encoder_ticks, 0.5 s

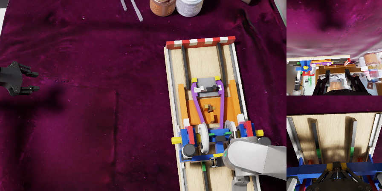R joints 95 57 -126 -124 -36 -21 56, 289 -193 81, 10 1 -100, -15 99 0, 0. L joints -92 58 127 -57 114 17 66, 471 331 144, 15 -69 -70, 98 22 0, 33. Camera 126 13 1113, 32 2 -95, 6 -100 0
3130,2693,617,642,1637,1813,2684,0,1002,2709,3498,1405,3348,2242,2803,33

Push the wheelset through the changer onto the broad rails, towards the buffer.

3126,2680,626,662,1606,1833,2670,0,1002,2709,3498,1405,3348,2242,2803,34
